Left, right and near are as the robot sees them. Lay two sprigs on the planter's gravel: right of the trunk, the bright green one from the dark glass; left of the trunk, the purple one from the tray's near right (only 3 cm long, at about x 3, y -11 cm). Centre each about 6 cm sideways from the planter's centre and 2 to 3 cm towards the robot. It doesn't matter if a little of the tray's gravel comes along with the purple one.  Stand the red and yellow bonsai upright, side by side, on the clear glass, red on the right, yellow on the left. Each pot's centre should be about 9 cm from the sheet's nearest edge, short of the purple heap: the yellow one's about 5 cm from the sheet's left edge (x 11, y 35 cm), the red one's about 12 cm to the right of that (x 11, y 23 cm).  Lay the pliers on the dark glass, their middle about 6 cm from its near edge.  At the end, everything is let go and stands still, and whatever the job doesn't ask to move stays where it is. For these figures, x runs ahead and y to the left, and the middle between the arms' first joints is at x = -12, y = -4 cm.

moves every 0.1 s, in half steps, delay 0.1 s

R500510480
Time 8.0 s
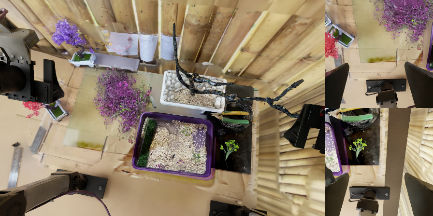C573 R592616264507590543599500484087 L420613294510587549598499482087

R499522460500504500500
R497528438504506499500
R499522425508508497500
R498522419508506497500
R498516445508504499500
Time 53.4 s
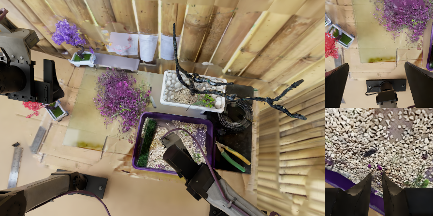C573 R517686246479592532583500555016 L420613294510587549598499482087

R498490500
R499478504
R495452515
R487426527
R483426531505498507500
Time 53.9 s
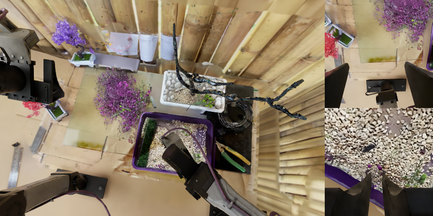C573 R517682246482594529584499555016 L420613294510587549598499482087

R485438529505498507500
R493460516505498505500
R494474511503498506500
R497482507
R499484506
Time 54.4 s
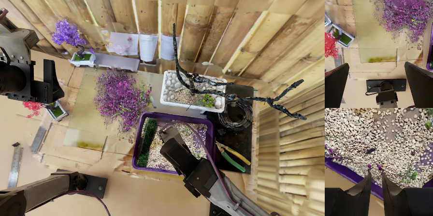C573 R515676249480593531584499555016 L420613294510587549598499482087

R499484506
R499482506
R497484507
R497490505
R498496502
hold
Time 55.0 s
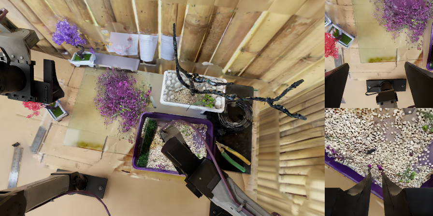C573 R515674250479592532583500555016 L420613294510587549598499482087

hold
R500494512506504499500
R500486524514508499500
R502474544526518497500
R502466565536526498500
R502458579544532496500
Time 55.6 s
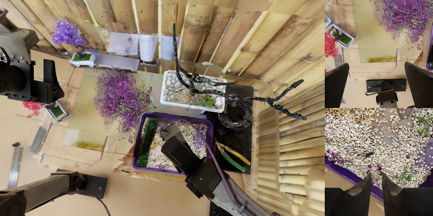C573 R514672253479590537585498553016 L420613294510587549598499482087

R507456582546536496500
R511456581546538494500
R512458579546538494500
R510462579546538494500
R512466577545538492500
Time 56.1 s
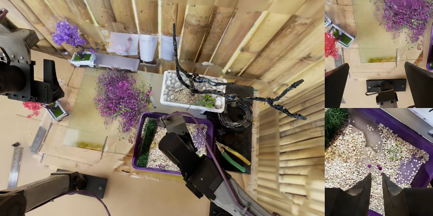C573 R514662269487575565593487534016 L420613294510587549598499482087

R513470575543538490500
R513470573543538488500
R513468573543538488500
R513468571543538490500
R515476571539536489500
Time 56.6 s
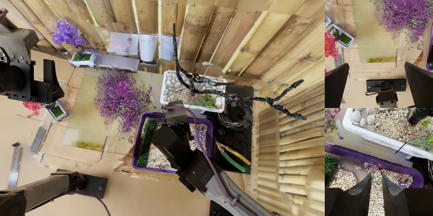C573 R514653284502553585598481510016 L420613294510587549598499482087

R516482568534534488500
R517498570526530487500
R519510570520524486500
R519516549512518486500
R515524538504512487500
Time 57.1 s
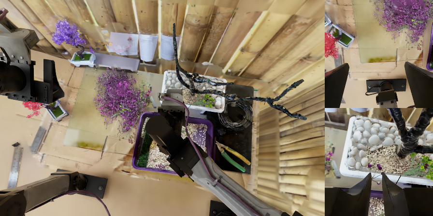C573 R513649299515535593598481491016 L420613294510587549598499482087

R510526535502510489500
R507526537501508494500
R506530533499508492500
R503528528499506494500
R501524518499504496500
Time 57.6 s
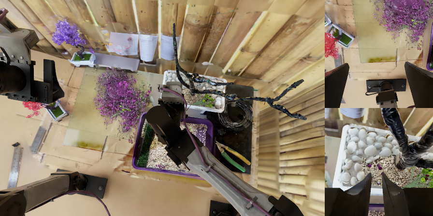C573 R514650306519532593597478488016 L420613294510587549598499482087

R501524514
R499526516
R497528519
R498532521
R497530517
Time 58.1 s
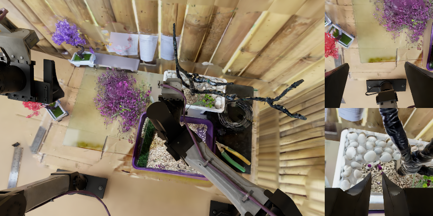C573 R514651309520532593597478486016 L420613294510587549598499482087

R496528513
R495524507
R497522505
R497522505
R497524505
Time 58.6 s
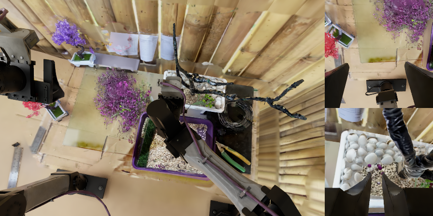C573 R514652310520532593597478487016 L420613294510587549598499482087

R498520502
R500512502
hold
hold
hold
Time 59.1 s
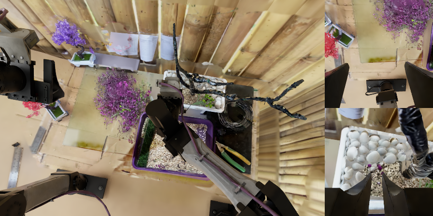C573 R514654310521533592596477487016 L420613294510587549598499482087

R502500500502502500514 L482510499504502499500
R502500500502502500514 L463518497510502498500
R503498491500502498510 L444530492516504497500
R501496484 L434530485520510496500
R500494478 L434532483520514496500
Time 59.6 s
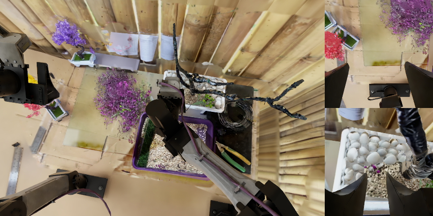C573 R514654311521532592596477486029 L412617294509584553599499485087

R501492482 L462522491513516496500
R498484466 L466524494515518495500
R499476451501498504500 L455526496521518494500
R499470439 L439532491524516496500
R501472451503498506500 L467520496518518497500
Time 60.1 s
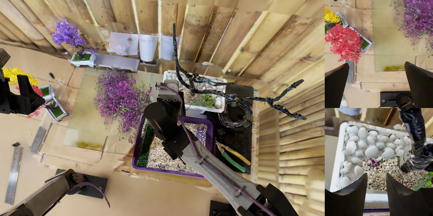C573 R514654307522533592596475486029 L398624292511578562599498484087

R509472450503498508500 L469520497520520496500
R518478440499498508500 L457522500524518496500
R522474429500496510500 L440532497526516495500
R513474447502498512500 L467520500520518496500
R520476442501496516500 L479518506518518497500
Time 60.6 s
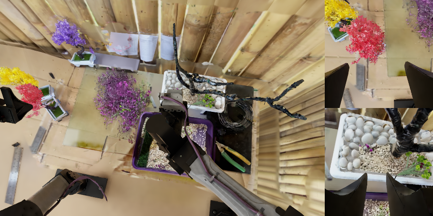C573 R515650298519534592597478488029 L386629290515571569598498481087

R532484427499492516500 L479516508518516497500
R533484423497490517500 L474518505516512497500
R527480426498488521500 L487514504511510496500
R522488433496486521500 L499506506508510497500
R521498435495486519500 L503502506506508497500
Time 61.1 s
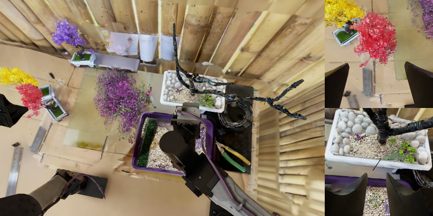C573 R522645286514535593599486491029 L381632290519566573597499476087

R514500445495486517500 L503502506506506497500
R510506452494488513500 L503500504506504497500
R503510463496490511500
R502510467496490509500
R505512469495490507500
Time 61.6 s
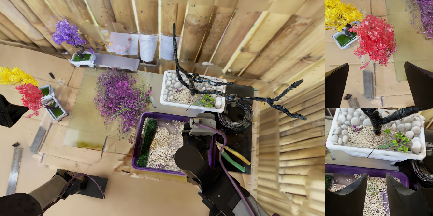C573 R526642279507536593600494495029 L381632290521564574597499474087

R505508469495492507500
R505508469495492507500
R505510469495492507500
R506510466495492507500
R503512473495492507500
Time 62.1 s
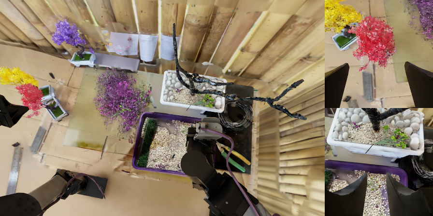C573 R528642276504537593600497496029 L381632291522563575596498473087

R498512478497492505500
R497516482496492503500
R497516484496494503500
R497514484496494503500
R497512484496494503500
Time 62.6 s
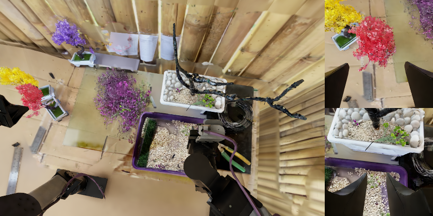C573 R528642275503538593600498498029 L381632291522563575596498473087

R498508488
R497506492
R499506494
R499504496
R502502500
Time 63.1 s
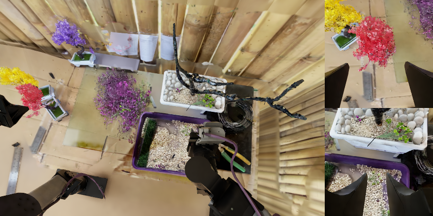C573 R528643273500539592600500500029 L381632291522563575596498473087

hold
hold
L501516514498496500500
L503528530
L511544541495490497500
L518548543495490495500
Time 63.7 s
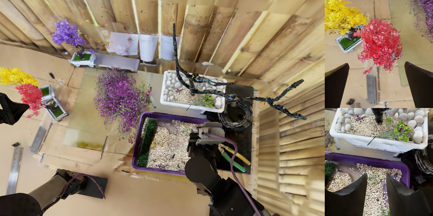C573 R528643273500539592600500500029 L380635294519562576597502474087

L519546537493488493500
L515538528493488493500
L512530524493488493500
L509522515493490495500
L508518513493492495500
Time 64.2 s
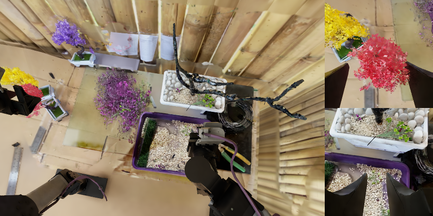C573 R528643273500539592600500500029 L382643302517562577598501478087

L508516513495494497500
L509516515496494499500
L508516513496496499500
L508514513496496499500
L506514513
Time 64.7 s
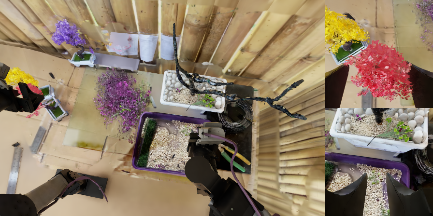C573 R528643273500539592600500500029 L382645304515563576598500481087

L508512511
L507510507
L507506505
L507502503
L507502503
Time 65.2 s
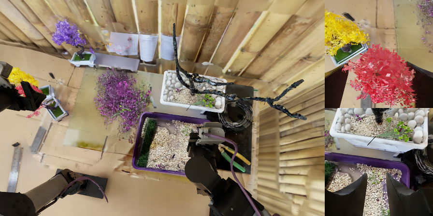C573 R528643273500539592600500500029 L382647306515563576598499482087

L507502503
L507502503
L505500503
hold
hold
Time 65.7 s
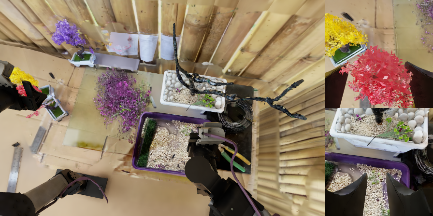C573 R528643273500539592600500500029 L383647306515564575598499482087

hold
hold
L500498500502498500460
L500498500502500500460
L500500500500500500460
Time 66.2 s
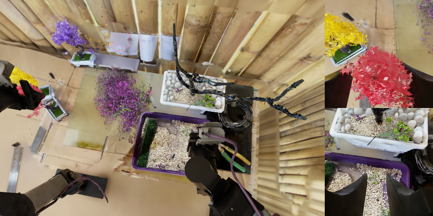C573 R528643273500539592600500500029 L383647306514564576598499482059

L502500498500500500460
L500500498500500500460
L502500498500500500466
L502500498500500500466
L500500498500500500466
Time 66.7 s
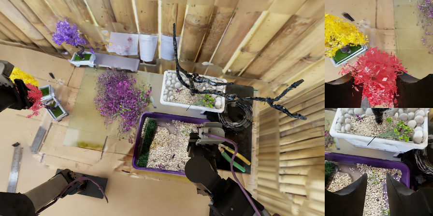C573 R528643273500539592600500500029 L383647306514564576598499483036

L499482496
L499466494
L499430492
L495394495
L487380508513500506490
L482388515516502509490
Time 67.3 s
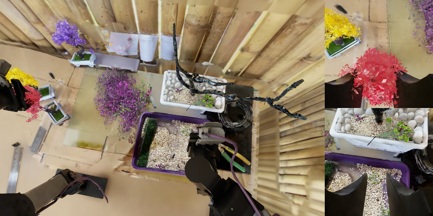C573 R528643273500539592600500500029 L385639303516567572598495483035

L488428510511502506490
L489458508509502503490
L490470510509502504490
L491470508509502504490
L491468508511502504490
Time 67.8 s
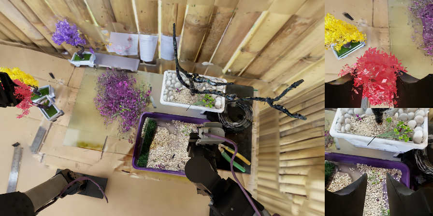C573 R528643273500539592600500500029 L384634304515567573598496483035

L491466508511502504490
L495470507509502504490
L499478506507502503490
L500490502
L502494502
